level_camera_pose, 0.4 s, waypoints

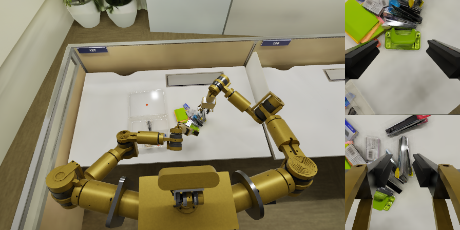R 224 1195 652, 2 98 18, 100 0 -10, 34. L 115 1179 518, 27 87 42, 85 -1 -53, 78. Camera 1266, 0 89 47, 100 1 0
R556799413502598518600500490034 L529795379527587542585499447078

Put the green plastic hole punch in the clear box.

R556799413502598518600500490036 L530797381527587542584499446078
